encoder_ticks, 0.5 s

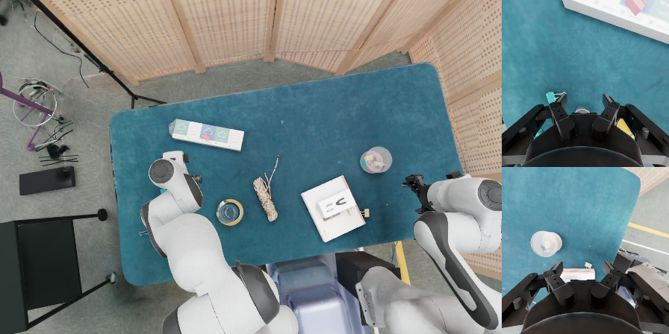R joints 0 -33 -10 -162 -7 129 20, 334 -303 211, 0 0 -100, -93 -36 0, 85. L joints 7 14 18 -138 -5 151 -18, 441 474 67, -3 3 -100, 5 -100 -3, 75. Camera 351 231 1181, 12 -1 -99, -6 -100 0
2048,1672,1936,208,1968,3515,2280,85,2129,2211,2256,478,1987,3764,1841,75

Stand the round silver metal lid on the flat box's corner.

2048,1672,1936,208,1968,3515,2280,85,2139,2094,2314,324,2002,3811,1732,80
